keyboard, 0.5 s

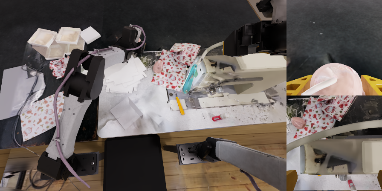R 297 248 250, -4 88 46, 100 1 8, 94. L -12 554 578, 29 51 81, 94 1 -34, 53. Camera 568, 4 92 38, 100 -4 0

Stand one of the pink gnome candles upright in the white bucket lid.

L> a47 r14 s37 q3 x7
